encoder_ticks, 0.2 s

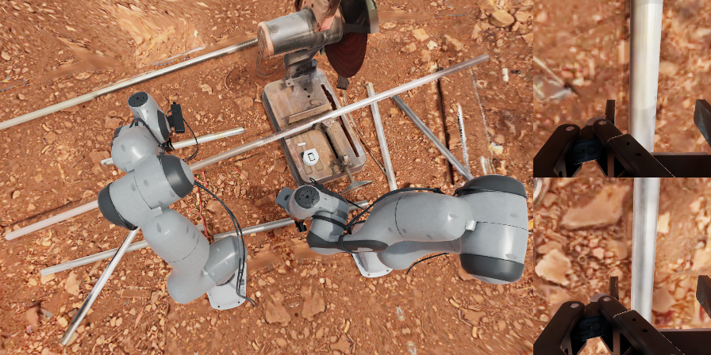R joints 54 -23 14 -170 9 147 -32, 134 -16 111, 0 0 -100, -100 -3 0, 67. L joints 23 24 -10 -119 5 142 -82, 570 444 69, -1 -1 -100, -100 -5 1, 68. Camera -36 133 1264, 29 -6 -96, -19 -98 0
2661,1788,2205,112,2154,3724,1683,67,2315,2321,1934,695,2110,3663,1115,68

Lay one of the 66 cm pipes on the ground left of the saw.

2661,1788,2205,112,2154,3724,1683,68,2305,2359,1945,699,2122,3701,1106,68
